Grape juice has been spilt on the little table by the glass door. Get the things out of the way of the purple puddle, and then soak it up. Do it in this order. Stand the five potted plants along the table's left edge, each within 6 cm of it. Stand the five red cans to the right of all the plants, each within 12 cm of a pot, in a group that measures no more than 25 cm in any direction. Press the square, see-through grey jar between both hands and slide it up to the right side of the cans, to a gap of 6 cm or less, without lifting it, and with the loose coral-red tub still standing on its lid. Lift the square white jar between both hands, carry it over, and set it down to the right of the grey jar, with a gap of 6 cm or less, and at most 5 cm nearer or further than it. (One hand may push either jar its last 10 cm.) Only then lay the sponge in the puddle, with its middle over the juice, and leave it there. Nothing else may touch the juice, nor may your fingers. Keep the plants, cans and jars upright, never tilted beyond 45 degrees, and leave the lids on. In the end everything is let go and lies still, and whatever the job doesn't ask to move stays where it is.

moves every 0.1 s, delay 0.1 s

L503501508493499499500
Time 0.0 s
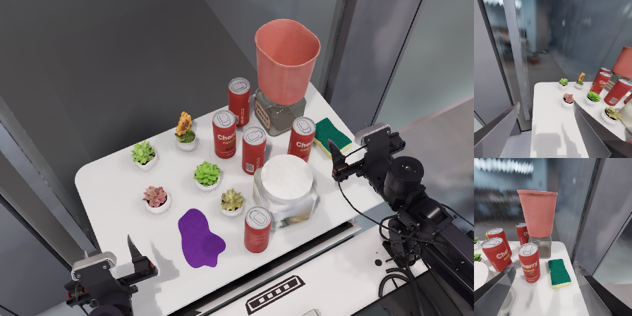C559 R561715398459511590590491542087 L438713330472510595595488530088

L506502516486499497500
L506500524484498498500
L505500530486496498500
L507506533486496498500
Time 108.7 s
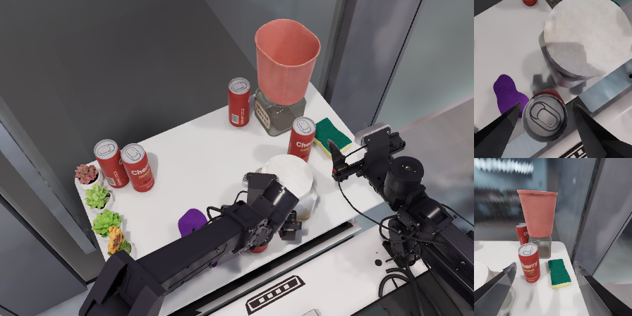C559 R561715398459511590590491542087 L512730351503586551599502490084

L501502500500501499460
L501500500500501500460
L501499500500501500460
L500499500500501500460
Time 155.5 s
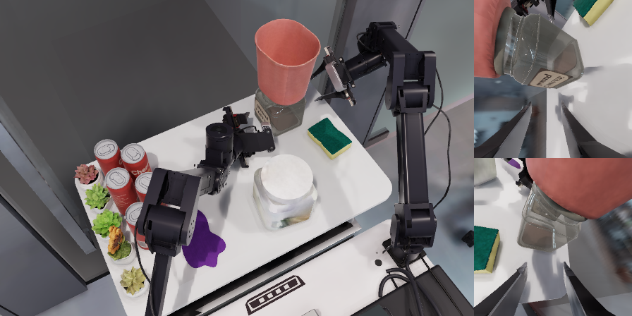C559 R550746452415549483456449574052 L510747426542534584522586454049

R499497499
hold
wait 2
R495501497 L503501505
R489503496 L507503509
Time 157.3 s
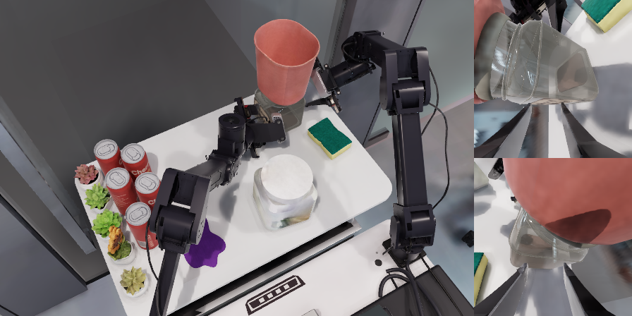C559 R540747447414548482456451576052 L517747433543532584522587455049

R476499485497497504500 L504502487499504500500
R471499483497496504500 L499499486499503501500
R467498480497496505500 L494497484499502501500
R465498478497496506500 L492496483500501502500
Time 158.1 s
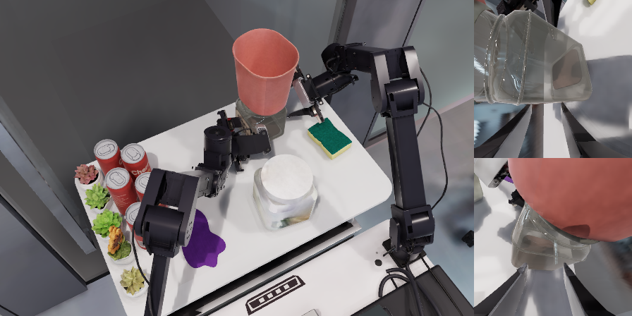C559 R526748438413544478456452576052 L504749424532539586522585453048

R467495475497496507500 L493491482501501501500
R467495474497496507500 L492491482502501501500
R468494474497495507500 L493490483502501502500
R468494474497495507500 L493491483502501502500
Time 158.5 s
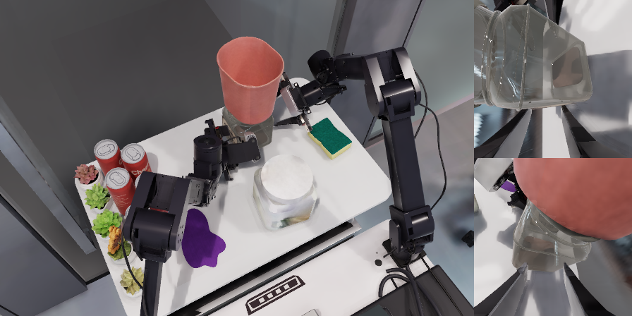C559 R517748431412541475456452576052 L496749417525542587523585452048

R469495473497495508500 L494491482502502501500
R469494472498495508500 L494491482502502501500
R470494472498495507500 L494491482502502501500
R470494472498495507500 L494491483502501501500
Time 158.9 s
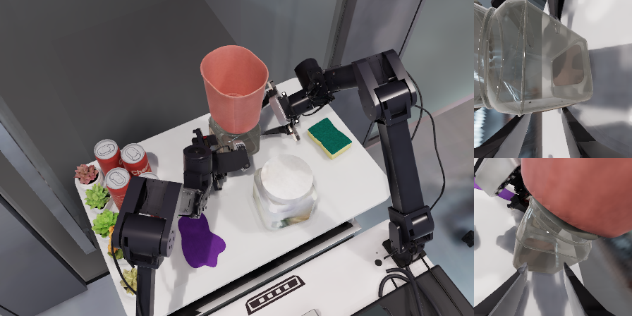C559 R509748424411536472456452576052 L488749410518545588523585452048

R478494480499496506500 L502491491502503500500
R480494481499496506500 L504492492502504500500
R481494480499495505500 L505492490502505500500
R480495479499495505500 L503492490502504500500
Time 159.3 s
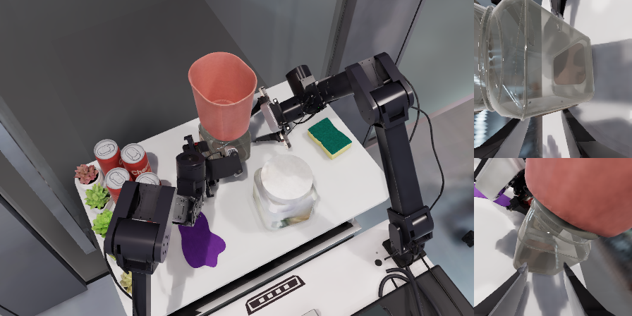C559 R503748419410533471457452577052 L482748405512546588523585453048

R485495484499496505500 L508493495502505499500
R486495486500496504500 L510493496502506499500
R487495485500495504500 L510493496502506499500
R486496485500495504500 L510494496502506499500
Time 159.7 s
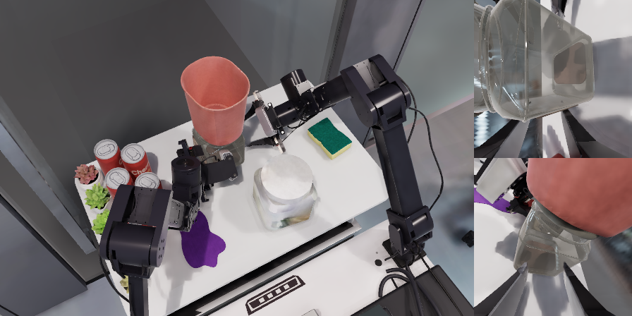C559 R499748416410531470457452577052 L478748402508547588523585453048

R487496486500496504500 L510494497502506499500
R488496486500496504500 L511494498502506499500
R489496486500496504500 L512494497502506499500
R488496486500496504500 L511494497502506499500
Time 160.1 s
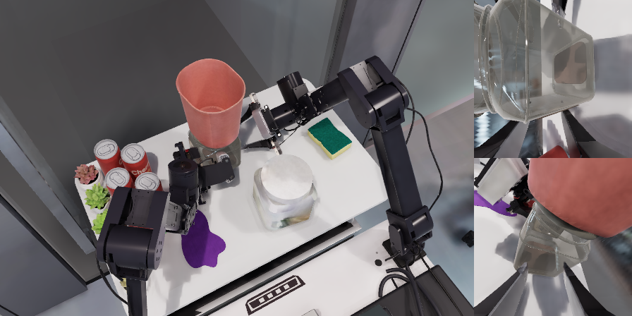C559 R497748414410530469458452577052 L476748400506547588523585453048

R489496487501496503500 L512494498502506499500
R491496490501496503500 L514494500502507498500
R493497491501496503500 L516495501502508498500
R493497491501496503500 L516495502502508498500
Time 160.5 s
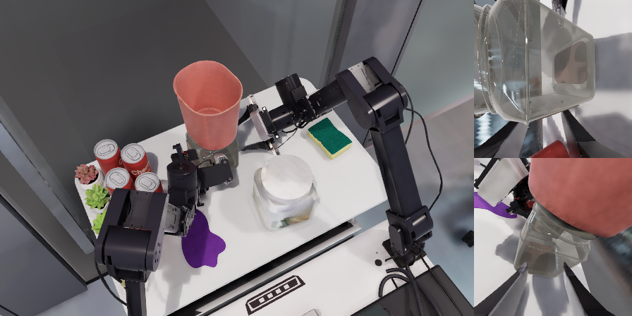C559 R496747412410529469458452577052 L475747399505547588523585453048

R493497491501496503500 L516495502502508498500
R493497491501496503500 L517495502502508498500
R493497491501496503500 L517494502502508498500
R494497492501496503500 L517495502502508498500
R495497492500496503500 L518495502502508498500
R496497492500497502500 L519494502502508498500
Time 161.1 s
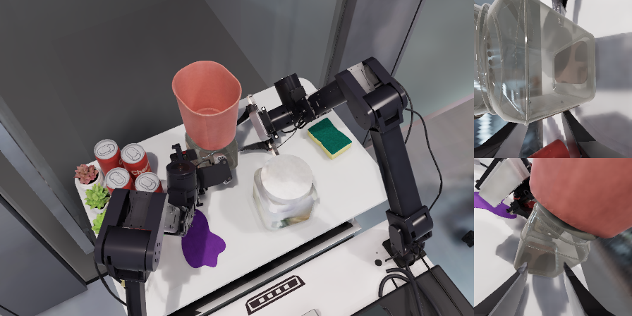C559 R495747412410529469458451576052 L474747399504547588522585453048

R496497492500497502500 L519494502502508497500
R496497493500497502500 L519495502502508497500
R496497493500497502500 L519495502502509498500
R496498493500497502500 L519495502502509498500
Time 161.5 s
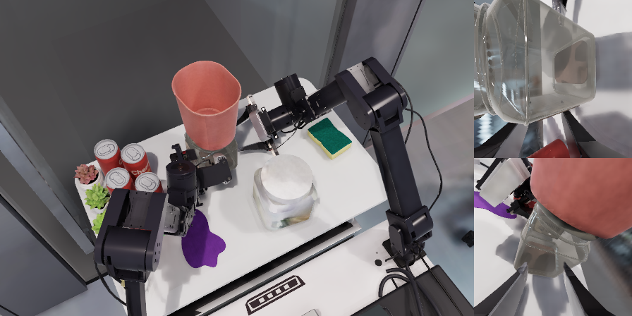C559 R495747412410529468458451576052 L474747399504547588522585453048

R498499497500498501500 L510497501501504499500
R500500500500500500500 L501500500500500500500
L498499496
L497498491500501501500
R499501500 L500494480
R497502501 L502490470
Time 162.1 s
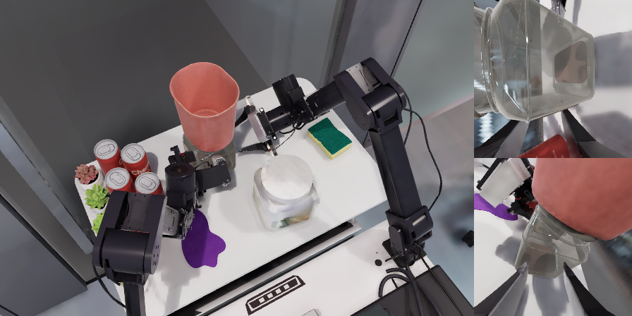C559 R494747411410529467457451576052 L473747396503547588522586453048

R496502501 L503490474
R493502499 L503489473
R491503499 L502489469
R492503500501502498500 L503491473
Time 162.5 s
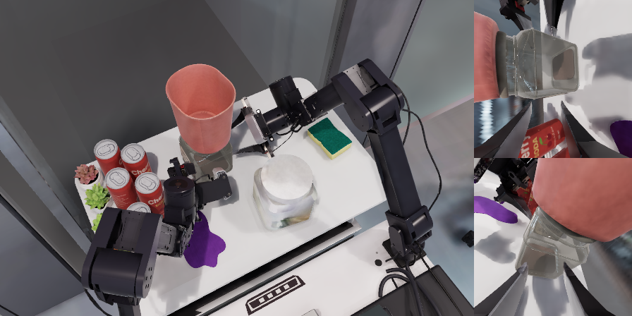C559 R492746409410527466456451575052 L474742385504547588521586454048

R489504499501503498500 L503493473
R487505499501503498500 L502495471
R486504499501503498500 L502494472
R493505502500503498500 L500498484
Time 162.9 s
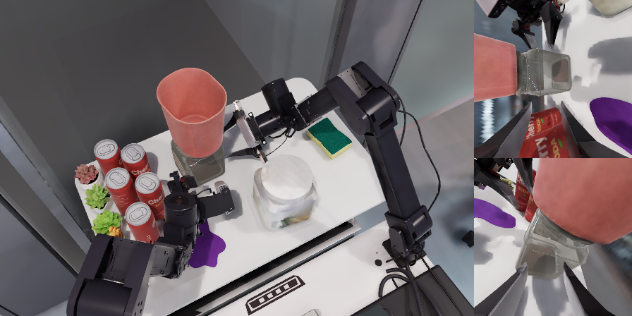C559 R487746406410528465456451575052 L476737374504545589521587455048

R492505503500504498500 L499503493
R490506502501504498500 L498506498
R490506503502504498500 L499505498
R493506503501503499500 L499505499
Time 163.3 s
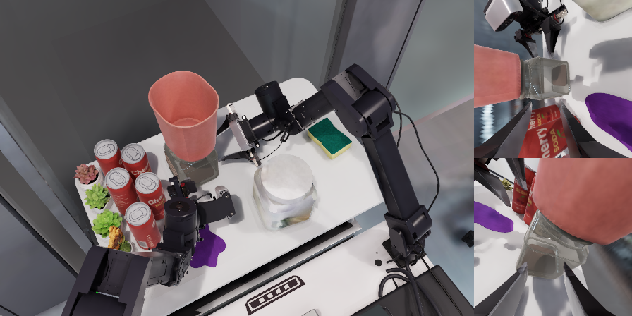C559 R483746403411528465455451575052 L476736372504546589521587455048

R495505505501504499500 L499505499
R499504508501504498500 L499504499
R504504510501504498500 L499505499
R508504511501504498500 L499505499
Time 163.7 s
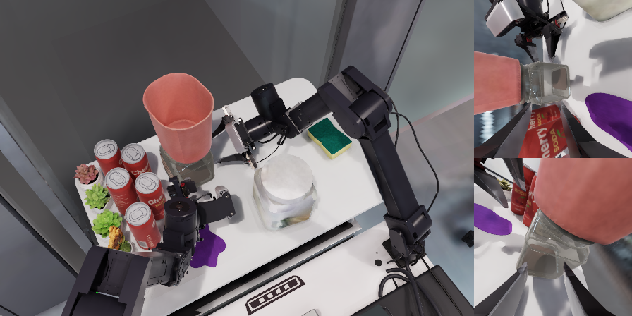C559 R481746402411528465455451575052 L476736372504546589521587455048

R510503512501504498500 L499504499
R511502512501503498500 L499504499
R508501511502503499500 L499505499
R506502510502503499500 L499505499
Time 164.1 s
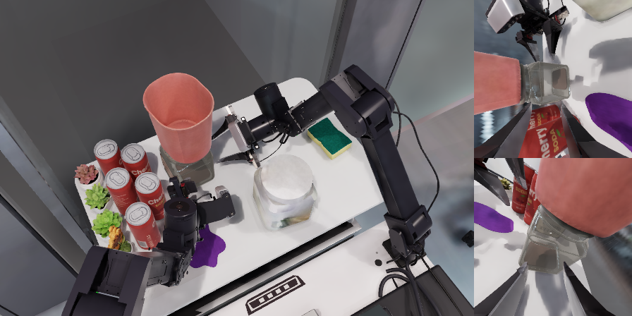C559 R483747404411528465455452576052 L476736372504546589521587455048

R503501508502503499500 L499504499
R503501508501503499500 L499504499
R503502508501503499500 L499505499
R503502508501503499500 L499504499
R503502508501503499500 L499504499
R503502508501503499500 L499505499
R503502509501503499500 L499504499
R502502507501503499500 L499504499
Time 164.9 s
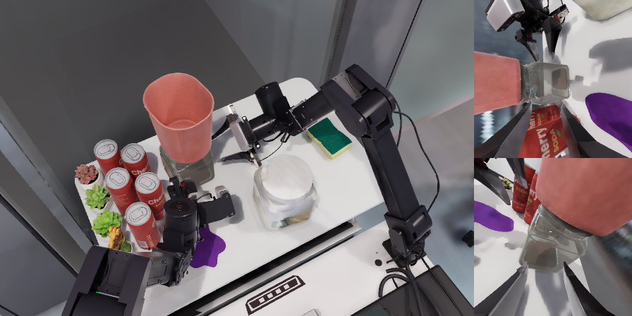C559 R484746404410528466456452575051 L476736372504546589521587455048

R501502505 L499505499
R501502504 L499504499
R501501504 L499504499
R501501504 L499505499
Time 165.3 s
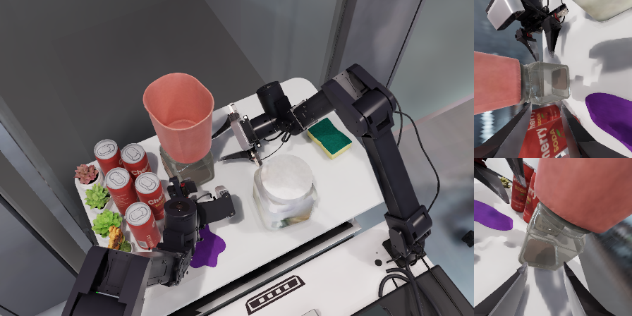C559 R484747405410528466456452576051 L476736372504546589521587455048

R500501504 L499505499
R500501504 L499504499
R500501505 L499504499
R500501504 L499505499
R501501504 L499504499
R501501504 L499504499
R500501504 L499505499
R500501504 L499504499
R500501505 L499504499
R500501505 L499504499
R500501504 L499504499
R500501504 L499505499
R508496507 L507504493496499493500
R515490509 L514503488494498486500
R525483511501502499500 L519503484493497482508
R530480511500502499500 L520505484492497481508
R521487507 L513506489494498487505
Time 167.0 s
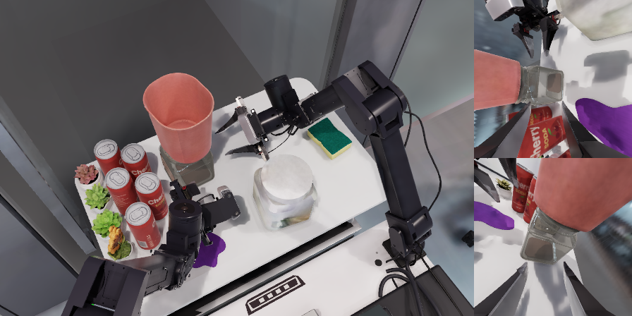C559 R490742408410529468458451576051 L481735368509549587536580451053

R521487505499501498504 L511505491495499489505
R525484504499501498500 L512504490495499488500
R532477507499502498500 L515503489494499487500
R522486506 L510503492495499491500
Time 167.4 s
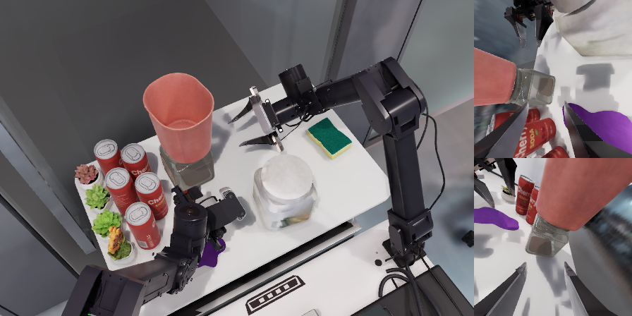C559 R499735410410530470458452577054 L485735365514552584549570448059

R521487503498501498505 L510504493496499491500
R524482501498501498505 L512502492496499489500
R531475503498503498500 L515502490495499487500
R521483502 L510502493496499491500
